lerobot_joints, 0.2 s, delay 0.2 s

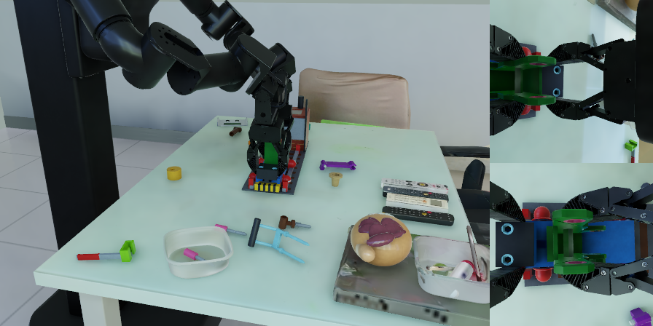R joints -47 -17 78 -92 6 63 54, 381 22 70, -2 22 -97, 100 4 -1, 56. L joints -28 48 -57 -93 16 13 -45, 377 90 91, 4 -71 -71, -100 -7 1, 42. Camera 648 -1114 556, -26 89 -37, 96 28 0
{"right_j1.pos": -47.1, "right_j2.pos": -17.4, "right_j3.pos": 77.8, "right_j4.pos": -91.7, "right_j5.pos": 6.2, "right_j6.pos": 63.1, "right_j7.pos": 53.6, "right_grip.pos": 53, "left_j1.pos": -27.5, "left_j2.pos": 47.9, "left_j3.pos": -57.2, "left_j4.pos": -92.8, "left_j5.pos": 15.6, "left_j6.pos": 12.8, "left_j7.pos": -44.8, "left_grip.pos": 40}

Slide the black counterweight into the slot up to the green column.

{"right_j1.pos": -47.1, "right_j2.pos": -16.1, "right_j3.pos": 77.9, "right_j4.pos": -91.1, "right_j5.pos": 6.3, "right_j6.pos": 63.7, "right_j7.pos": 53.4, "right_grip.pos": 15, "left_j1.pos": -27.4, "left_j2.pos": 48.2, "left_j3.pos": -57.2, "left_j4.pos": -92.8, "left_j5.pos": 15.5, "left_j6.pos": 12.9, "left_j7.pos": -44.5, "left_grip.pos": 0}
